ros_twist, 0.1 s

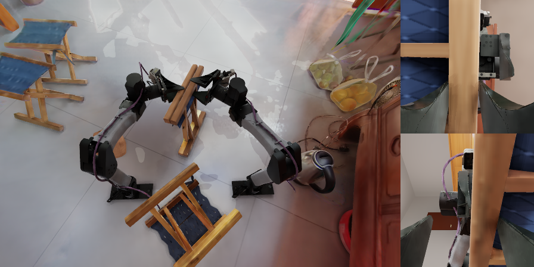R 356 -20 385, 61 80 0, -1 1 -100, 81. L 358 37 358, 36 -93 -3, 3 -2 100, 34. Camera -182 -21 990, 46 -3 -89, -3 -100 1

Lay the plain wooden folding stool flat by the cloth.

right_twist: {linear: {x: -0.128, y: -0.011, z: 0.048}, angular: {x: -0.10, y: -0.39, z: -0.01}}
right_gripper: {position: 0.080}
left_twist: {linear: {x: 0.029, y: 0.018, z: 0.043}, angular: {x: -0.04, y: 0.00, z: 0.03}}
left_gripper: {position: 0.000}
